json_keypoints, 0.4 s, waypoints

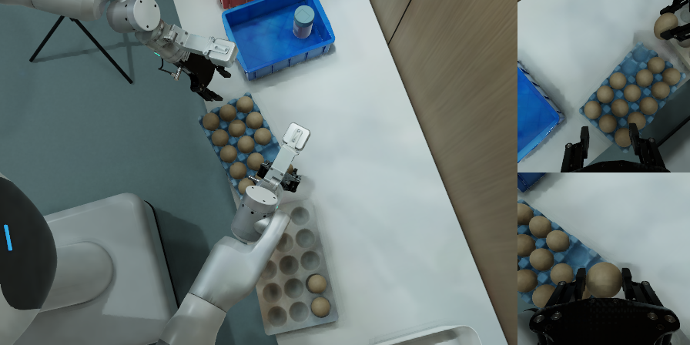R 598 47 144, 39 42 -82, 74 -67 0, 40. L 515 254 202, 48 -31 -82, -56 -83 -1, 49. Camera 470 -191 1230, 7 22 -97, 96 -29 0
{"right": {"points": [551.2, -3.8, 242.5, 575.5, 67.0, 144.1, 619.8, 26.8, 144.3]}, "left": {"points": [457.0, 291.5, 300.6, 495.3, 225.2, 201.8, 534.0, 282.7, 202.6]}}

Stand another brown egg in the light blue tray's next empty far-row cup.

{"right": {"points": [549.5, 65.7, 207.7, 572.0, 136.3, 109.5, 614.1, 102.2, 109.6]}, "left": {"points": [457.1, 291.2, 300.5, 495.1, 224.7, 201.7, 534.2, 282.8, 202.5]}}
